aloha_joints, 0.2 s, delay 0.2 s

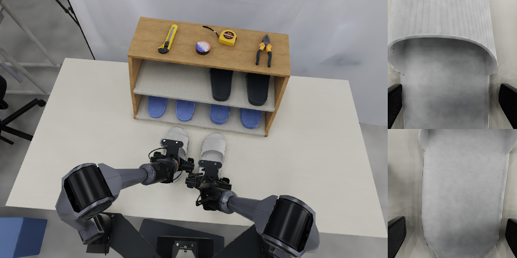R joints 57 103 -40 -47 29 108, 197 -64 16, 42 -1 -91, -6 -100 -1, 99. L joints -55 106 -45 50 24 -92, 263 68 15, 43 -5 -90, -9 -100 1, 98. Camera 2 -4 893, 42 1 -91, 8 -100 3
[-0.962, 1.852, -0.780, 0.871, 0.415, -1.598, 0.99, 1.000, 1.794, -0.704, -0.820, 0.514, 1.893, 0.99]

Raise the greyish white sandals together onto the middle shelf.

[-0.960, 1.854, -0.766, 0.871, 0.418, -1.602, 0.59, 0.991, 1.809, -0.698, -0.820, 0.514, 1.903, 0.59]
